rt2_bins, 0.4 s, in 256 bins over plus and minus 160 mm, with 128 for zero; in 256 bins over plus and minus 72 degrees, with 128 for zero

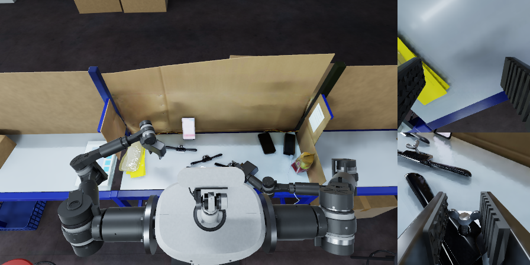R 437 -164 40, 75 55 -37, 63 -76 14, 24. L 457 273 139, 0 0 -100, -50 -86 0, 60. Camera -171 21 1281, 56 1 -83, -1 -100 -2

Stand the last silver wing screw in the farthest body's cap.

0 128 128 127 128 128 128 184 128 128 128 128 128 128 63
